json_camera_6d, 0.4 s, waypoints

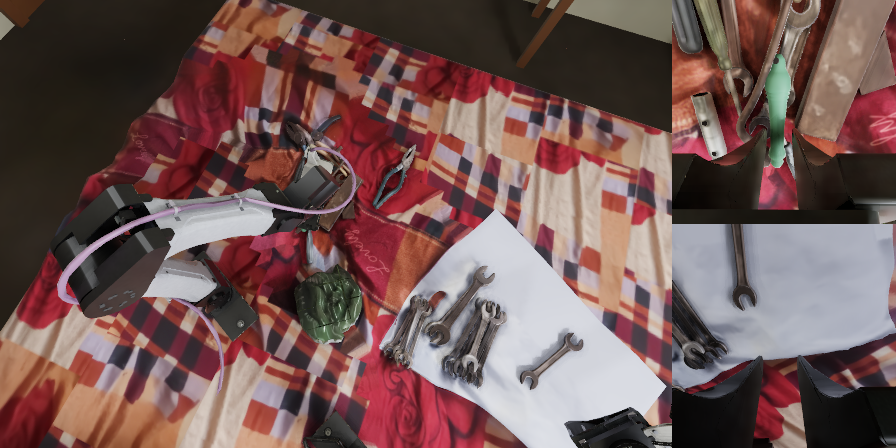R 418 357 529, 33 6 94, 55 80 -24, 32. L -66 -21 776, 16 -17 97, 94 33 -10, 24. Camera 756, 0 -30 -95
{"right": {"position": [0.418, 0.357, 0.529], "rotation": [0.769, -0.594, -0.237, 0.545, 0.803, -0.240], "gripper": 0.032}, "left": {"position": [-0.066, -0.021, 0.776], "rotation": [0.300, -0.931, -0.208, 0.941, 0.325, -0.096], "gripper": 0.024}}

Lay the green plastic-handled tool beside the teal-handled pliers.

{"right": {"position": [0.418, 0.357, 0.529], "rotation": [0.768, -0.595, -0.238, 0.546, 0.802, -0.241], "gripper": 0.032}, "left": {"position": [-0.068, -0.017, 0.782], "rotation": [0.305, -0.934, -0.184, 0.941, 0.325, -0.090], "gripper": 0.000}}
